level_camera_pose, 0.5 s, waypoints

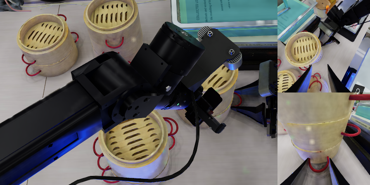R 162 702 380, -94 28 21, 22 2 98, 41. L 63 526 301, 52 77 38, 59 0 -81, 36. Camera 725, -8 86 51, 100 9 0
R540675345406528521522502598041 L516631325552577538559500419036

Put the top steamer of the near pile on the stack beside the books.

R540675345406528521522502598033 L487634297551577537559500419037
